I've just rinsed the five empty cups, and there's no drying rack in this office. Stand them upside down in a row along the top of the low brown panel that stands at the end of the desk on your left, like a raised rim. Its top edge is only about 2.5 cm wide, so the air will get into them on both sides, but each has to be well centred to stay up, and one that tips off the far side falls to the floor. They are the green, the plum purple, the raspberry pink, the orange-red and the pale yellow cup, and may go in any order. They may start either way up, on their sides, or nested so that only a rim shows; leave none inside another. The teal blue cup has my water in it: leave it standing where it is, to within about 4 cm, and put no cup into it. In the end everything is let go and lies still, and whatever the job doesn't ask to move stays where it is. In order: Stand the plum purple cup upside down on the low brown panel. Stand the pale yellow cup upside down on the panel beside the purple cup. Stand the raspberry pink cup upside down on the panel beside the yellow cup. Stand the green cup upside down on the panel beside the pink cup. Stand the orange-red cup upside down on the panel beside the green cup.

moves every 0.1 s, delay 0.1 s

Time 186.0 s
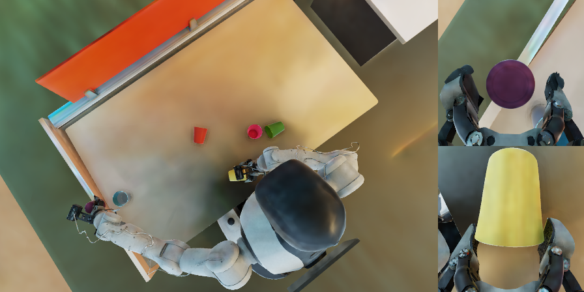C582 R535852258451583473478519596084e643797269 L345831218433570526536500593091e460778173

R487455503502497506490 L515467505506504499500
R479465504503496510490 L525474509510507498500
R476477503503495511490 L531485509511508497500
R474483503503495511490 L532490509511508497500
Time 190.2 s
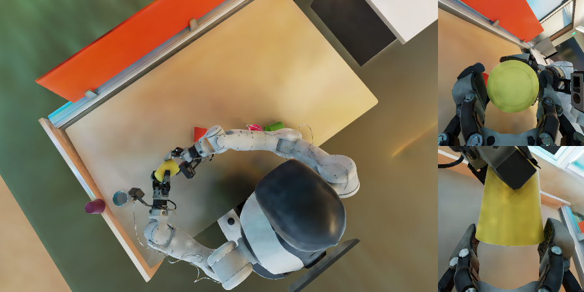C582 R447788264415525454447457573084e579788291 L444778262505505600564423500067e505798159

R500501500500500500518 L501498501500500500460
R508506507500500500515 L492496492
R516511516500501499500 L483494484499499501490
R524516519499503497500 L474502479495498503490
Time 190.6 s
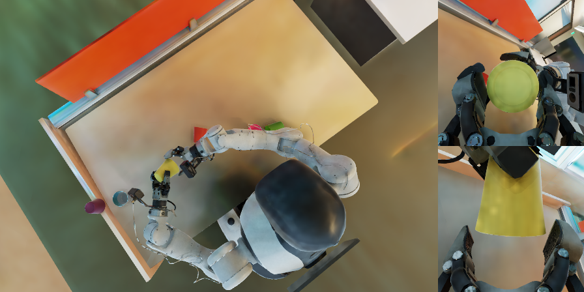C582 R449789265415525454447457573100e581789292 L443777260505505600563423500066e503797158

R527515518498505496500e530507509 L473509480493497504490
R529515516498507494500e531507507 L472514481492497505490
R530516515498507494500 L473516481492497505490
R530514513497506494500 L472517481492496505490e486490485
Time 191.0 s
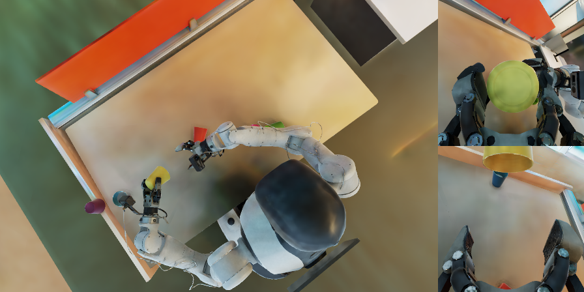C582 R460795272414530459450462578100e593791295 L433781253502514599568427509066e498795155

R530514515497507494500 L472517482492496505490e486489484
R530513515498507494500 L473519481491497505490
R530514514498506494500 L474519481491497504490
R530514515498507494500 L473519481491496504490
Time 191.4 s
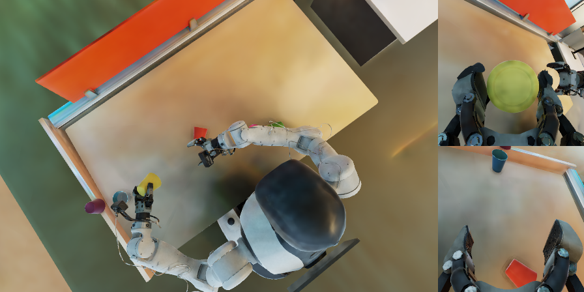C582 R472800278413536466455469584100e604794295 L423787246496524597572434519066e492791150

R530514515498507494500 L473518482491496505490
R530514514497507494500 L473517482492496505490
R530514515497507494500 L473516482492497505490
R530514515498507494500 L473516482492497504490e488490493
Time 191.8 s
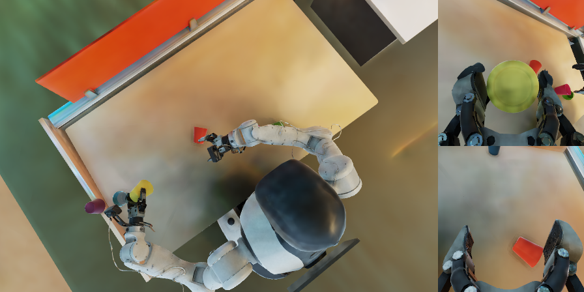C582 R483805284413542474461476589100e616794294 L412795239490536593575442530066e488789148

R530514515498507493500 L473516482492496505490
R530514514498507493500 L474518482491496505490
R530514515498507494500e526498493 L475519482491497504490
R530514515498507494500e526497492 L474517482492497504490
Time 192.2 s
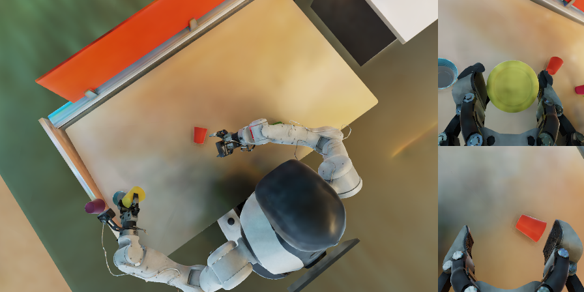C582 R495811290415549481468481593100e626792294 L402802232483545588578451540066e484786146

R531514515497507494500 L473516482492497505490
R531514514497507494500 L474517482492497505490
R531515515498507493500 L474516483492496504490
R530515514498507493500 L474517483492496504490
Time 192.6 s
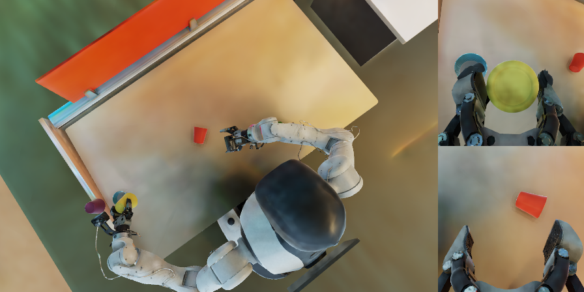C582 R507816296418556487476487596100e636790292 L392809224476554581579462549066e480783146

R530514515498507494500 L474516483492497505490
R531514514498506494500 L474517483492497505490
R531514515498507493500 L474516483492497504490
R530514515498507494500 L474516483492497504490
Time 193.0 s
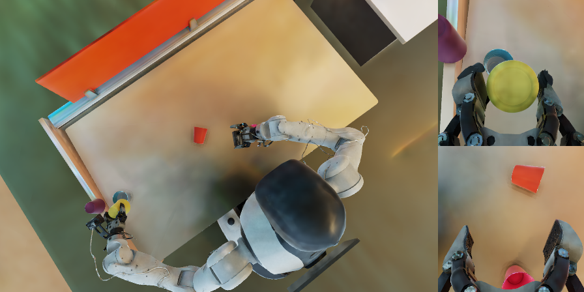C582 R519822302422562493485492598100e646785291 L381816218469560573579473556066e476781147

R530514514497507494500 L474516482492497505490
R531514514497507493500 L475517482492497505490
R530514514498507493500 L475517483492497504490
R519509509499504496500e510494495 L484510490496498502490
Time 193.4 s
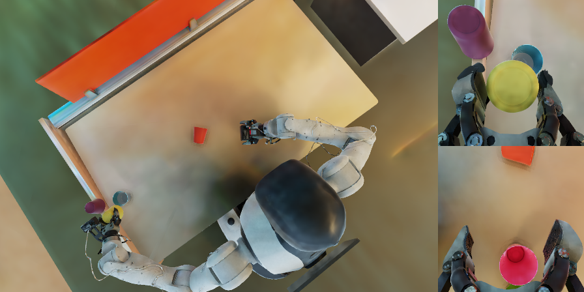C582 R531827308427569498494497600100e653780291 L371823210461566564578486561066e471779148

R516508507499503497500e508495495 L486507491496498502490
R517508508499504497500 L485509490495498503490
R518509509499504496500 L485509490495498503490
R512506506499503497500 L490506493497498502490
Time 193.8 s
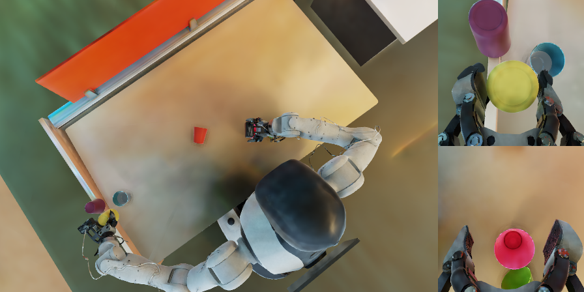C582 R538830312431572501499498600100e657776289 L365826206457568559577493564066e468777150

R510505505499502498500 L491504494498499501490
R510505504499502498500 L491504494498499501490
R509504505 L492504495497499502490
R507503504499502498500 L493504496498499502490
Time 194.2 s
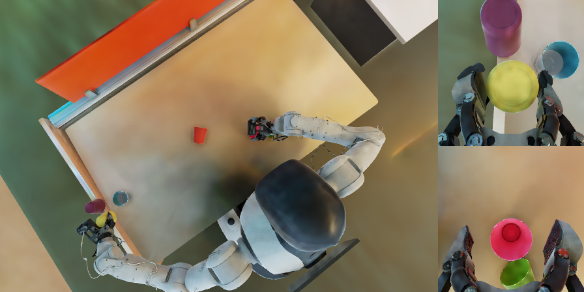C582 R542832313433574502502499600100e659774290 L362828204455569556576496565066e466776151

R507503504 L494503496498499501490
R507504503500502499500 L494503495
R507504503500502499500 L494503495498499501490
R506503502 L495503496
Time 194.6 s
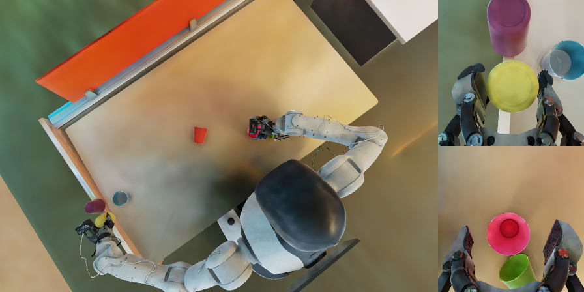C582 R544833315434575503504500600100e660773290 L360830203454570554575499566066e465776152

R503501502 L497501498
L498499499
L498499499
hold
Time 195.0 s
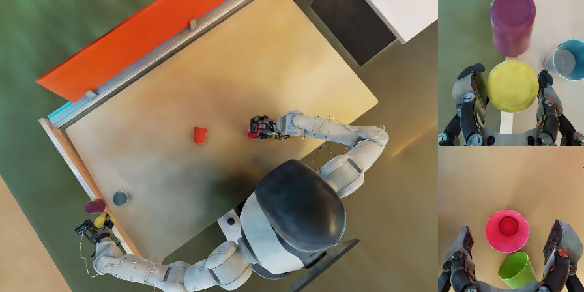C582 R545833315435576503505500600100e661772289 L359831202453570554575500566066e465775152

hold
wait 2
R501509496499501499500 L500503499
R502517492 L501505497
R501525492 L501507498
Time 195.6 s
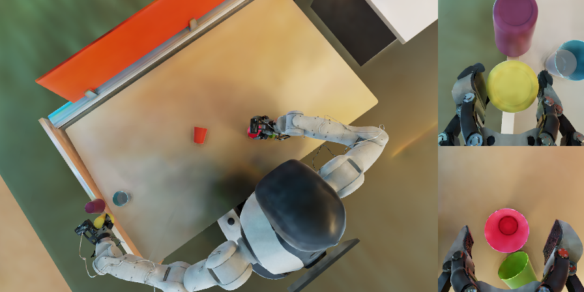C582 R546835315435576504506500600100e660772289 L358831202453570553575500566066e465775153

R500528494 L501508498
R500524496 L501507500
R500519497 L501505500
R500511499499500500460 L501503501500500500527
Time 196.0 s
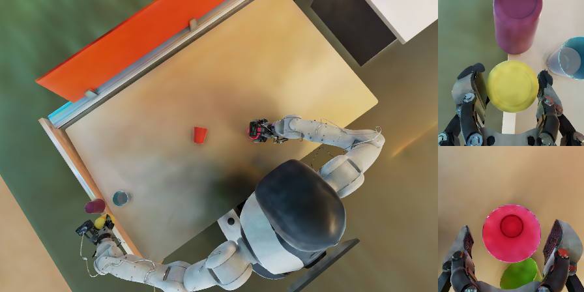C582 R546845313435576504506500600100e659776287 L358833201453570553575500566066e465775153

R499505499499500499460 L501502501500500500527
R498500500500500500460 L501502501500500500523
R498499500500500500460 L501502500500500500506
R499486500500500500460 L501491500
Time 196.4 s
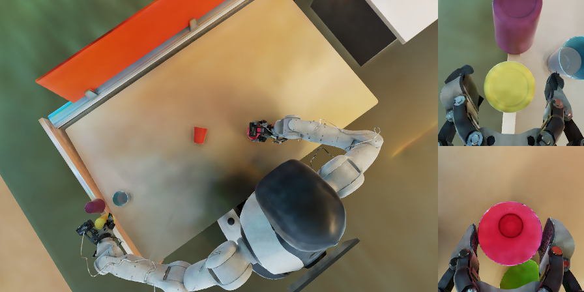C582 R546847313436577503506501600085e659777287 L358833201453570553575500566091e465775153

R499472500500500500460 L501481500
R497456501500500501490 L502467502
R497449499498501501490 L504461503501501500500
R492457498492502504490 L513465510505503499500
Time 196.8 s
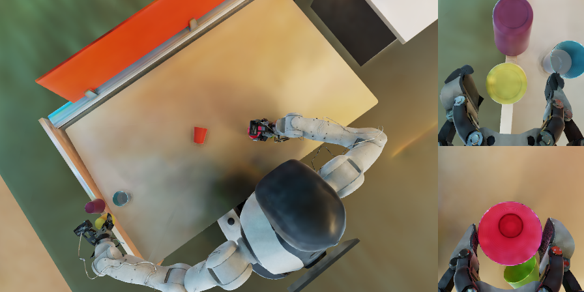C582 R546835313436577502507504600084e660773289 L360825202454571553575499566092e466775150

R488469497487502506490 L522473515507504498500
R486482497485503506490 L529485518508504497500
R484487498485504507490e490517496 L529489518508504497500
R484492496484504507490 L529492518509505497500
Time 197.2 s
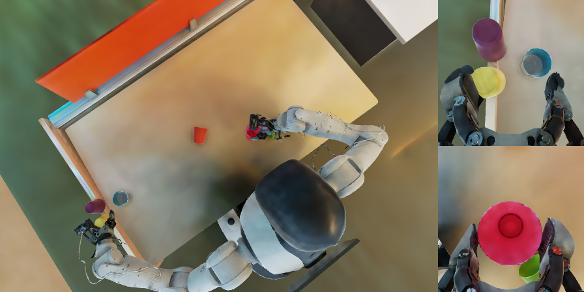C582 R541824310430571490509523597084e659773290 L369815209459566563578490561092e470777147

R484494496483503507490 L529492519509505497500
R485495496483503507490 L530493519508505497500
R485496496483504507490 L530493519508505497500
R485497495483504506490 L530493519509504497500
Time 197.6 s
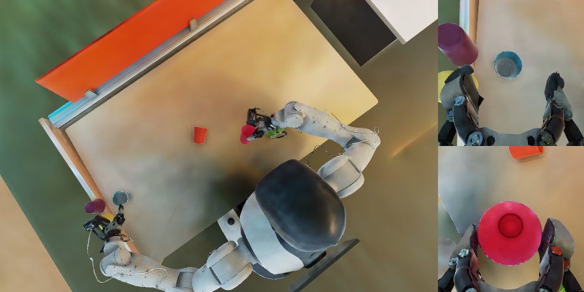C582 R535821308422559478510547588084e655779288 L381812217467559573582479554092e476780146

R484497495483503506490 L530493519509504497500
R484496495483503507490 L530493519509505497500
R484495495483503507490 L530493519508505497500
R485496494482503507490 L530494519508505496500
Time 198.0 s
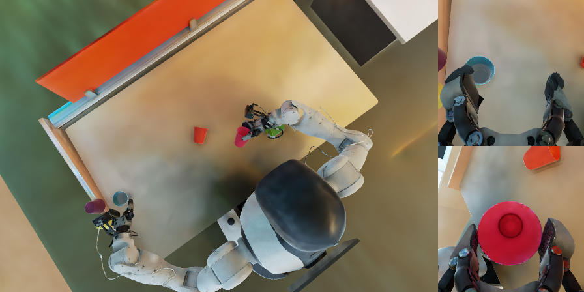C582 R529820306416545469509568573084e650785287 L393809225474551582584469545092e482784145

R484496494482503507490 L530493519509505496500
R484497494483503506490 L531494519509505497500
R484496494483503506490 L531494520508505497500
R485496494483503507490 L531494520508505497500
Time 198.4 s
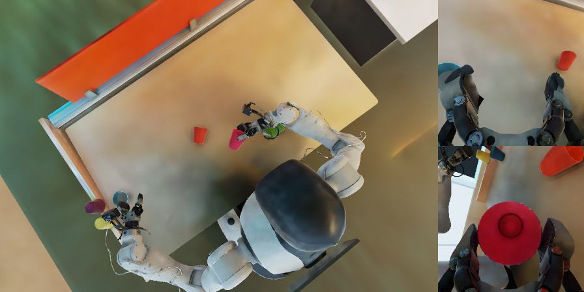C582 R523818304411528463504585553084e644791284 L405806233483541590585460535092e488787146

R485496494483503507490 L531493520509505497500
R484495493482503506490 L531493520509505496500
R483494493483503506490e482515485 L531492520509505496500
R480492492484503506490e480515485 L530490520508505497500
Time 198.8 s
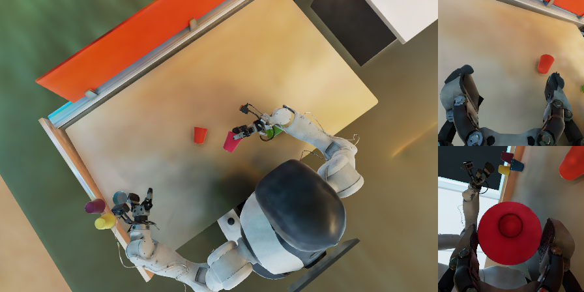C582 R517816301408510463498595531084e639795280 L417803241491530595585453523092e493790147

R479489492484503507490 L530489520508505497500
R472483489484503507490 L531482521508504497500
R465477487484503506490 L533477522508504497500
R458469483484503507490 L537471524508505497500
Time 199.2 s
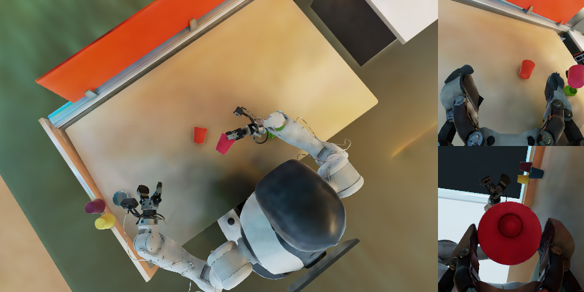C582 R507811298406494467491599509084e630801275 L429797250498520598584447513092e498792149

R456466483483503508490 L540470526509506497500
R454464481482503508490 L541469527510506497500
R454466482482503508490 L541469527510505496500
R455466481482502508490 L541467527509505497500
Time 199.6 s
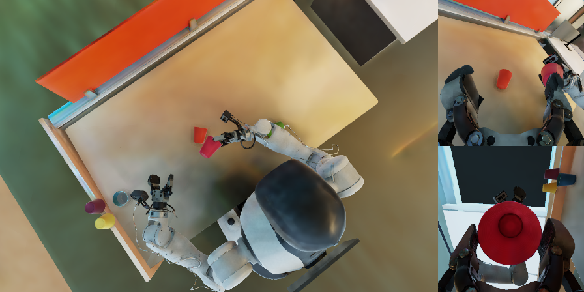C582 R490798292406478476481597485084e618805268 L444785260506507600582442500092e503795152

R455467482482502508490 L541467527509506497500
R461470484484503507490e461501474 L535471523509505497500
R467474486486502505490e466499475 L529476520508504497500
R482486493492501503490 L516487511504502499500
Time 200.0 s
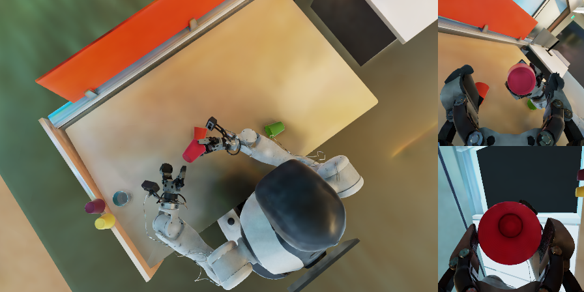C582 R474787286408464487471589464084e604806260 L459774270512495599578439487092e508797156

R494495498 L506495504
hold
R500498500
R500498500
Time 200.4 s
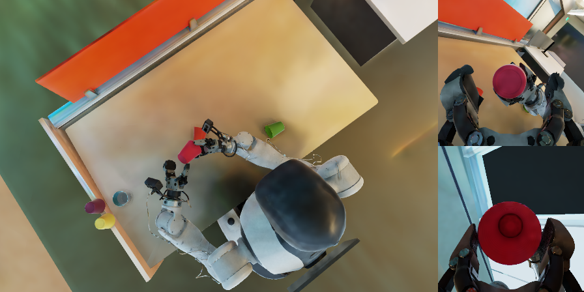C582 R471785285408462489469586460084e600806257 L462772272514493599578439485092e509798158

R500498500
R499498500
R500498500
hold
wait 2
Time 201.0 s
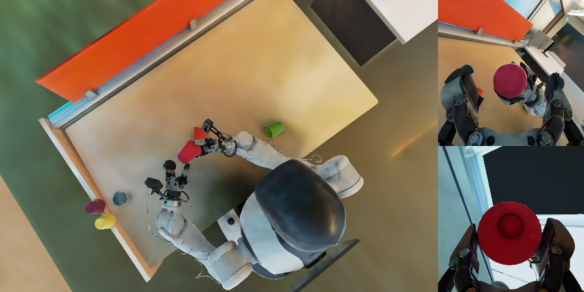C582 R471784285408462489469586460084e599806257 L462771272514492599578439485092e509798158

hold
L504504506
L509508513
L513511517
L514512518499501500500
L512511516
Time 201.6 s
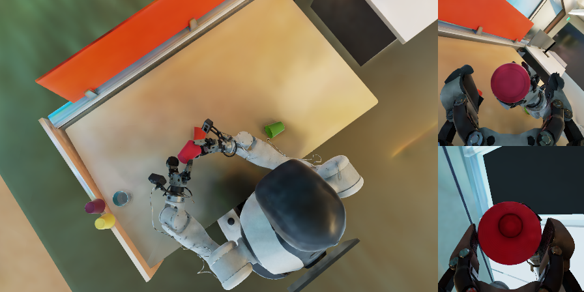C582 R471784285408462489469586460084e599806257 L465775277513493599578440485092e511799160

L510509514
L506506508500500500460
L503502503500500500460
L500501500500500500460
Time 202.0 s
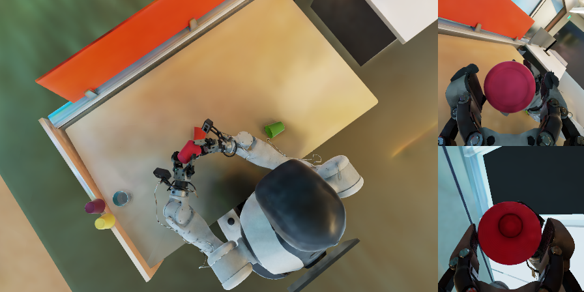C582 R471784285408462489469586460084e599806257 L468778281514494599579440486073e513800163

L501500500500500500460
R499501500500500500518 L501500500500500500460
R500501500500500500518 L501500500500500500460
R507507507502499499515 L493497490
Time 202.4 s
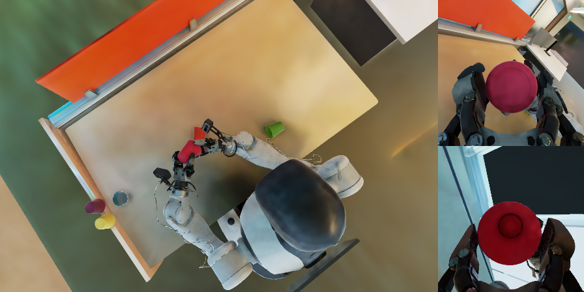C582 R471784285408462489469586460091e600806257 L468778281513494599579440486066e513799163

R515512513504498499500 L484494481499499500490
R523516516510497498500 L476500475495497502490
R526516513515495497500 L474507474493496503490
R527514511517494496500 L474512474493496503490
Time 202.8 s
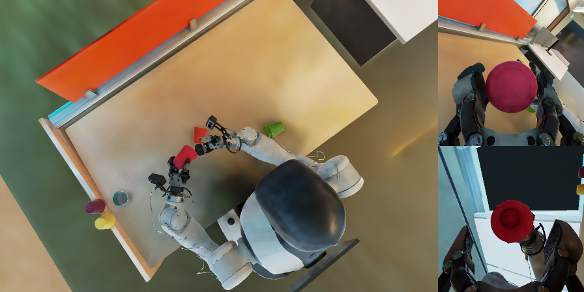C582 R477789288408465481473590467100e604806262 L463777274512497599579440489066e510798159

R527512510517494496500 L474515475493496503490
R526511508518494496500 L474516475492495503490
R526512508518493496500 L474516474492495503490
R526511508518493496500 L474516474492495503490
